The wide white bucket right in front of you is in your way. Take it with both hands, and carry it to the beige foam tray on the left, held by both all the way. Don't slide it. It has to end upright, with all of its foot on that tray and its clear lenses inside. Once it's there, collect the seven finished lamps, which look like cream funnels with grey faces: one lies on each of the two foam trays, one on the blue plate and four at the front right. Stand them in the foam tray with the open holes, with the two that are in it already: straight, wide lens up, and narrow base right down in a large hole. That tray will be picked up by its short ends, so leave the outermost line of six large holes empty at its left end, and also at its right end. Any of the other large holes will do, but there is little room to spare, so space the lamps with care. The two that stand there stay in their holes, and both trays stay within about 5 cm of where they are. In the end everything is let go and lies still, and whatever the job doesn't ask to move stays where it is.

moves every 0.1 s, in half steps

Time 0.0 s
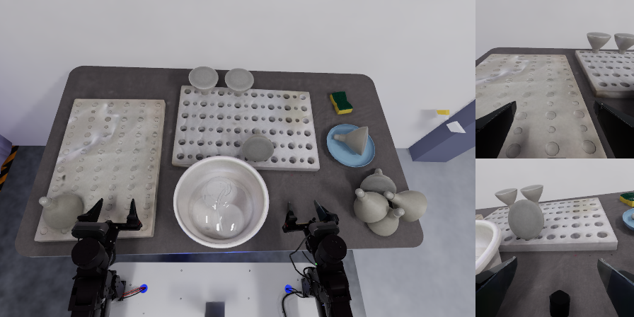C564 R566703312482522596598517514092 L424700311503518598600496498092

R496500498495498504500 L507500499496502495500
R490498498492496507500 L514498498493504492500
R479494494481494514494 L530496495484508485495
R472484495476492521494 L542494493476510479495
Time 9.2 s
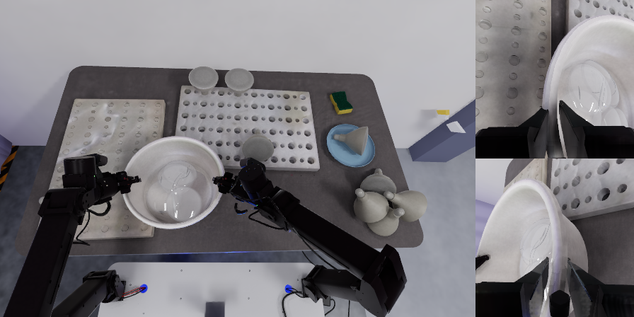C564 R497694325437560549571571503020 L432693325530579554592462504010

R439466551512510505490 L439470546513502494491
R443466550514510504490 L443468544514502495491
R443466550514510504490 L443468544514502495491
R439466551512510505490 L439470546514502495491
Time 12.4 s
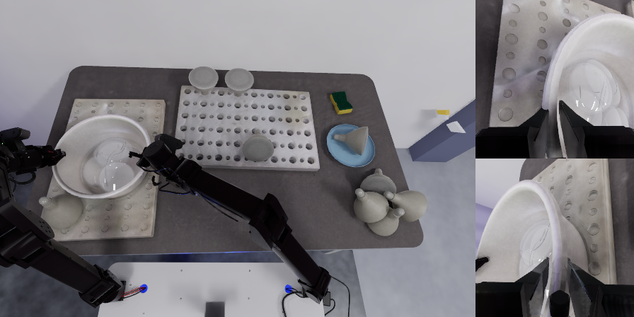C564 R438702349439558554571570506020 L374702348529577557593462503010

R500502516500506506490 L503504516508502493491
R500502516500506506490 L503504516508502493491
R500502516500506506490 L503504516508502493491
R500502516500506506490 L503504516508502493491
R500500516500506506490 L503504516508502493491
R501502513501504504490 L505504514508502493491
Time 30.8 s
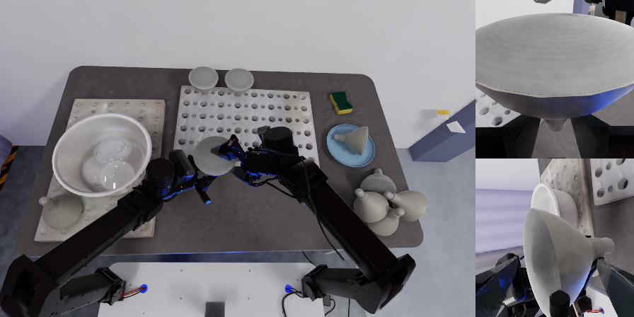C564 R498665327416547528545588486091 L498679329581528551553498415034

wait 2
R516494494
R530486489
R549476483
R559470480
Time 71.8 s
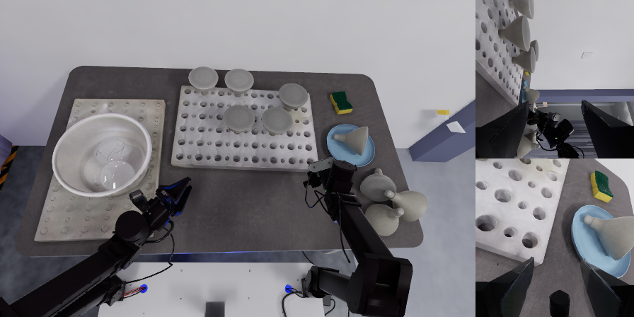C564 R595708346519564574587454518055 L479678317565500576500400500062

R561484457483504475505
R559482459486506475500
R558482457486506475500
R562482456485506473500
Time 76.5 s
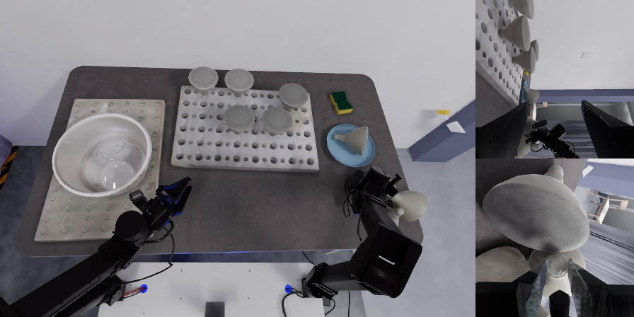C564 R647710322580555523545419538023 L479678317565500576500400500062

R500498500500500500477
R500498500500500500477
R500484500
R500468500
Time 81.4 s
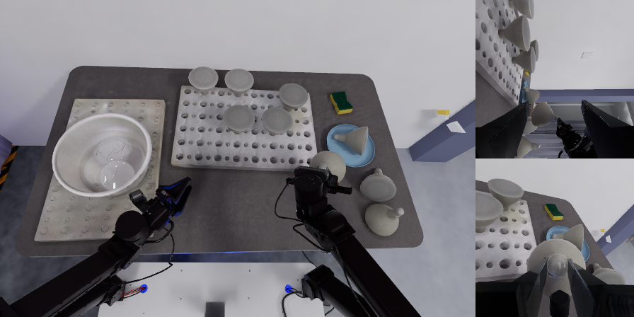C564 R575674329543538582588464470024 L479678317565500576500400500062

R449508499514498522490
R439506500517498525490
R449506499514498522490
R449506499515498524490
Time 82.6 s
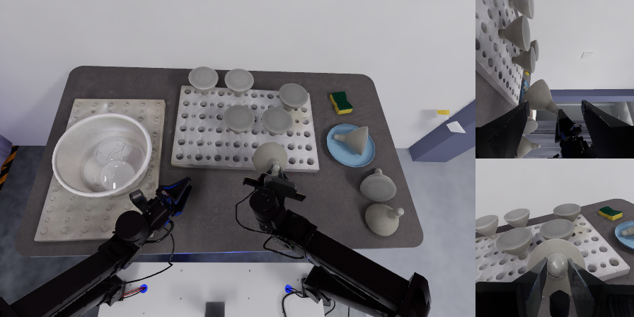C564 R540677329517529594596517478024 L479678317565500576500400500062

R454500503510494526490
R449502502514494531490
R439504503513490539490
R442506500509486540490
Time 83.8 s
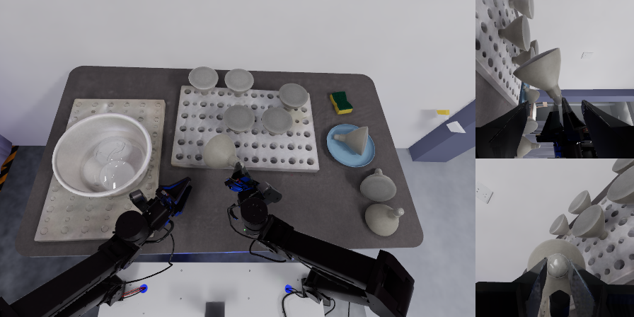C564 R513678331479513597559580502024 L479678317565500576500400500062

R464508502497480540490
R462508502500480540490
R463508500497478540490
R463506500495478539490
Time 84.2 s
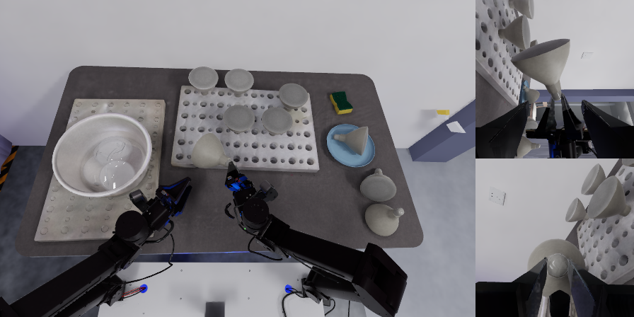C564 R507679332467508594536593505024 L479678317565500576500400500062

R466504501493478538490
R469506498492478533490
R476506497494482524490
R479506497496486520490
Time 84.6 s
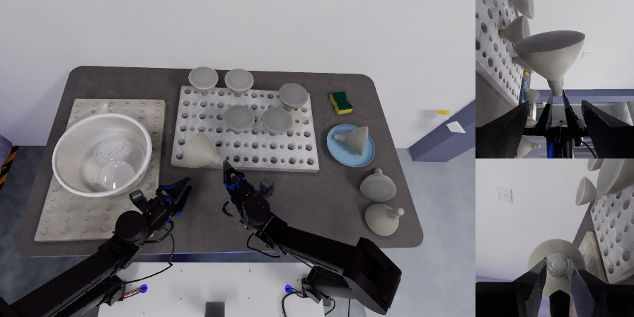C564 R502679332457503590516599504024 L479678317565500576500400500062

R479508497495486518490
R479508497495486518490
R482506497496486517490
R485506498496488514490
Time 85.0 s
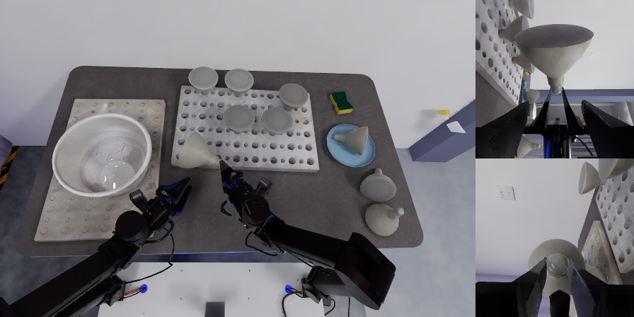C564 R499679333452500588504600502024 L479678317565500576500400500062

R486504496498488513490
R490506495498492507490
R493506495498494501490
R496506495
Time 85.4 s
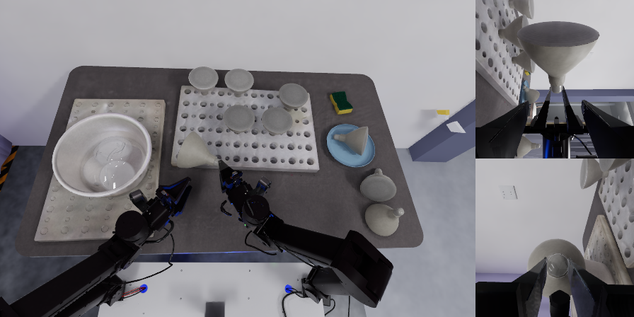C564 R498679333450499586499600501024 L479678317565500576500400500062

R496508495
R496508495
R496508495
R497506497
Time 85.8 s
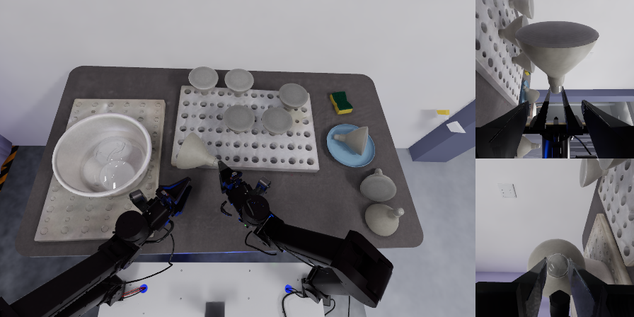C564 R498680332449499586499600500024 L479678317565500576500400500062

R499504498
hold
hold
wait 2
L511500512
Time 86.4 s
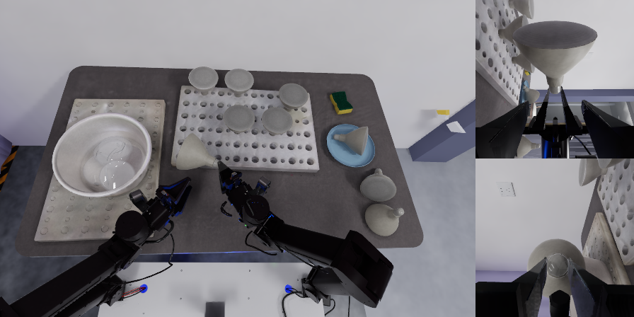C564 R498680332448500585500600500024 L479679317565500576500400501062

L521500527
L535494543502500499492
L545490554503500497492
L533490540503500497495
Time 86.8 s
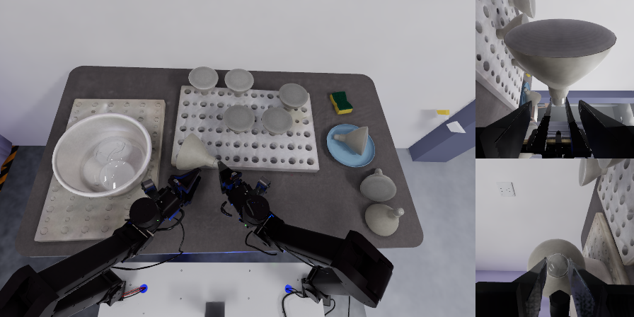C564 R498680332448500585500600500023 L486680326565502576501400502055

L533490538503500497494
L541492547503500497495
L537494542502500499494
L526494530
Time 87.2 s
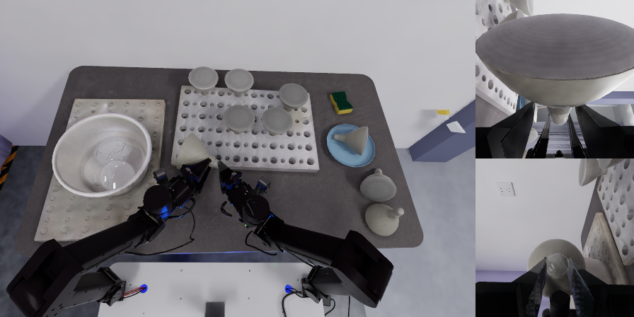C564 R498680332448500585500600500024 L493679334566501576500400501048

L515494517
L505498506
L501498502502498499460
L501498502502498499460
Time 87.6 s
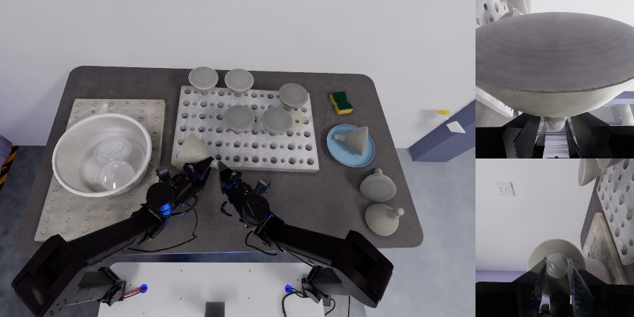C564 R498680332448500585500600500024 L494679335565500576500400501034

L501500502500500500468
L500500500500500500468
L500500500500500500468
R498498501501500502529
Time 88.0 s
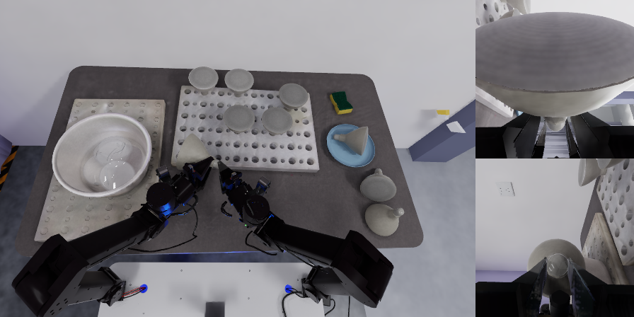C564 R498680332448500585500600500026 L494679335565500576500400501034

R500498500501500502529
R500500500500500500523
R498510501497500497505 L500496500
R498510501 L500494500
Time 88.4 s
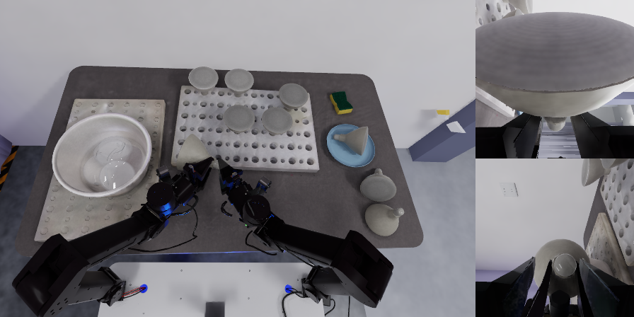C564 R498679332448498585499600501051 L494679335565501576500400501034

R500508500 L500494500
R500504500 L500496500
R508504485 L500494500
R517502471
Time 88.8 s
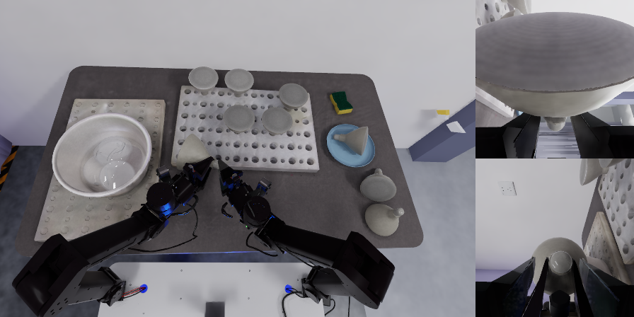C564 R498680330447499585500600501051 L494679335565501576500400501034

R539508463496502495500
R559516464493504492500
R554520471495506491500
R557526495492508485500 L498502504501500504490
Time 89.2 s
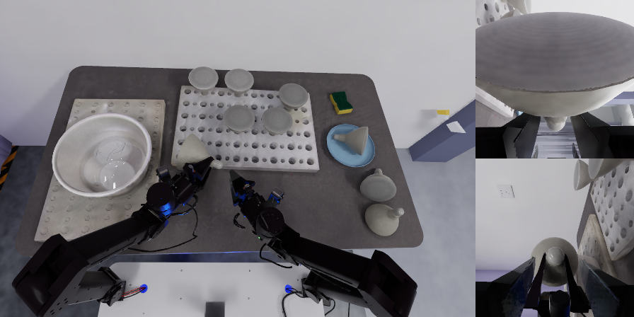C564 R508681324449503586503600498051 L494679335565500576500400501034

R566532511491508481500 L499504508501500507490
R571538517489506478500 L498508513504500510490
R543530510493502483500 L498510510502500509490
R543530510493502483505 L495514515503502516490
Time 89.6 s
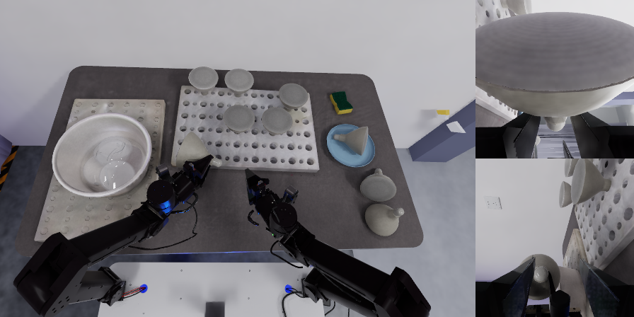C564 R519686327454513588513599492052 L493679337565502576504400499034

R556532512491504481505 L494516524506502522490
R569536514490506480500 L494520529505502527490
R545526509494502484500 L496518520503502521490
R545528509493502483500 L496518520504504520490
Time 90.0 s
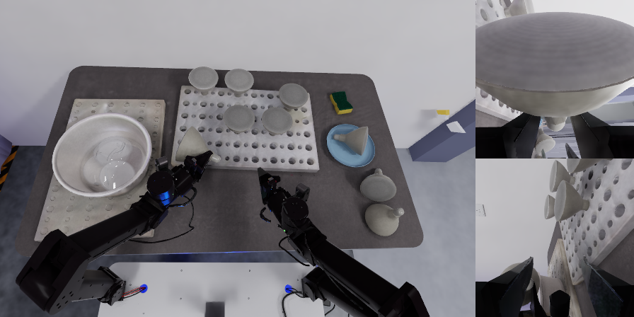C564 R530691330459522588522597486055 L492681342565508576516401496034

R556528512491504481500 L496522525505504524490
R569532514492506478500 L492524531507504529490
R546524507494502484500 L494518521504502520490
R546520504493502483500 L494518521504502520490
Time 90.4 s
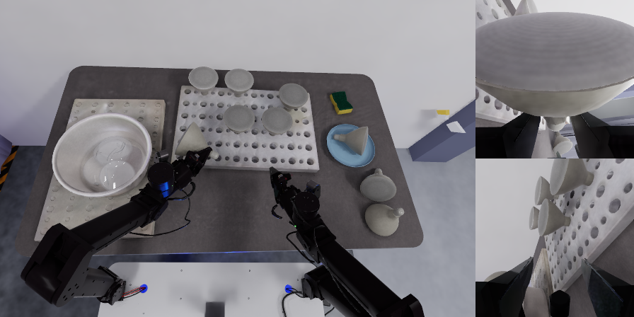C564 R541696332465531588531593480055 L491684346564514575529405493034

R561522505491504481500 L493520525505504524490
R572524509490508477500 L490522530507504529490
R548514506495504483500 L494518521504502523490
R548510500494502481505 L496520520504502520490
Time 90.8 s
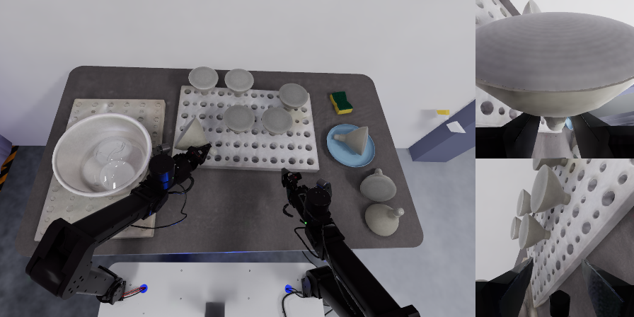C564 R553700333473540587540587472057 L490687351563520575542410489034

R562510498493504480505 L494520527505502524490
R575514498490506477500 L491522532507502529490
R550510496493504483500 L492518521504502520490
R549504492493502480500 L492520521504502520490
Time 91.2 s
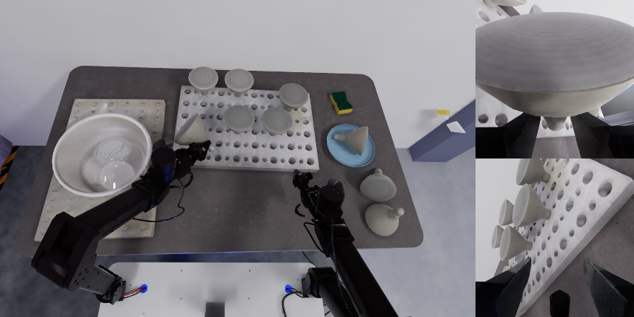C564 R565703332481548585548580465060 L489690356561526575554417485034

R562502488493504477500 L491520529505504524490
R575504485490508474500 L489522533507504529490
R549502489493504483500 L492518521504502520490
R548498485493502483500 L493520519503502521490
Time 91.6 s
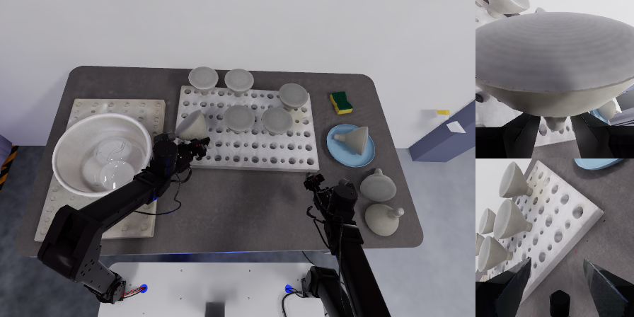C564 R577704329491555583556572458060 L488692360558531575564425481034

R561494478492504478500 L491520526505502524490
R571494475490506474500 L488522532507502529490
R545496482491504481500 L490518522504500520490
R544494477491502481500 L490518522504500520490
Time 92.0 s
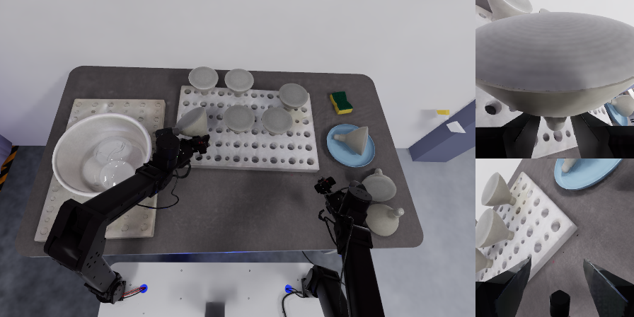C564 R587703325501561579562562452060 L487695365555536575573435478034

R559488470492506478500 L488518529505502524490
R568486465490506474500 L485522534505500527490
R544492475493502483500 L489520523503500521490
R544490472493502483500 L490520522503500521490
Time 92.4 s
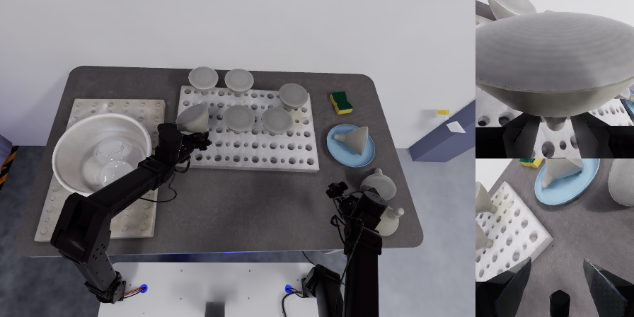C564 R598702319512565575566551445060 L486697370551541576581447475034

R555484465492504478500 L488520529505502524490
R564480460489506475500 L486522533505500527490
R543486473491504481500 L489520523503500521490
R544488472491504481500 L489518523504500520490
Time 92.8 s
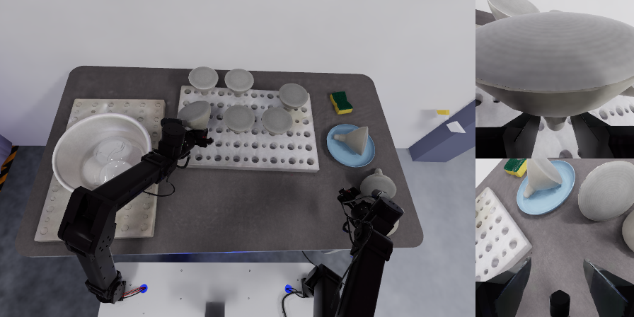C564 R608700313522568570569540440060 L485700375546545577587459472034

R556484464492506478500 L488520529505502524490
R565480459489506475500 L484524533505500527490
R544486472491502481500 L487520522503500521490
R544486475491502481500 L487520522503500521490
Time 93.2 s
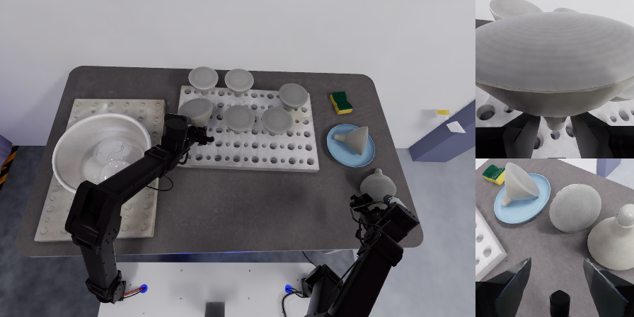C564 R618697306534569564570527434060 L483702380540548578591472470034

R556484467492504478500 L488520529504500523490
R566480460489506475500 L486522533505500527490
R544482475493502483500 L487520522504500520490
R541484480494502481500 L490524525502500517490
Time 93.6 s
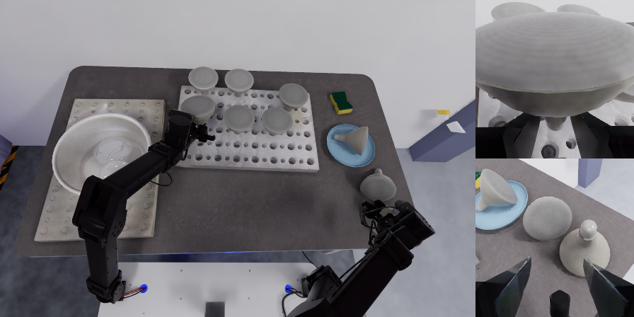C564 R628695299544568558570515430060 L482705384535550579594486468034

R544488480494502481500 L494528529502500517490
R547486480494502481500 L493532528502500517490
R539486484494502484500 L492530521502500514490
R532486488497502487500 L493524519502500511490
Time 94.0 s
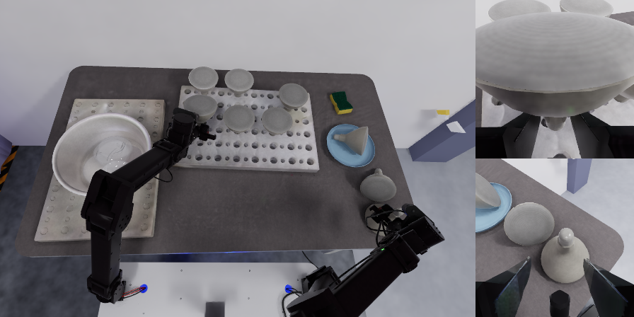C564 R635695296550567554569506428060 L482710389531552580594495467034

R525488492498502489500 L495516515502500509490
R520492498499502490500 L496514514
R517496507501500492500 L499514514
R515502508 L498516513
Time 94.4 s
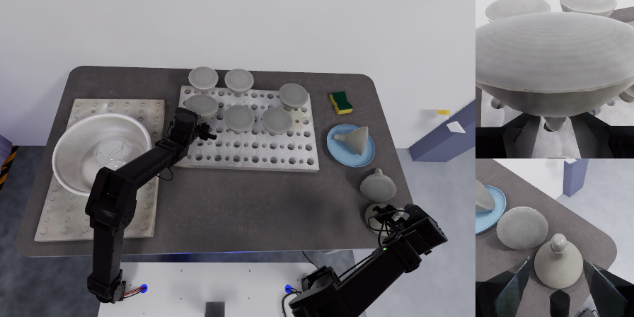C564 R638694296553566554569504428060 L482712391530552580594498466034

R514506509 L498516513500498503490
R514506509 L498516513
R512502505 L498516510
R508498503 L498512507
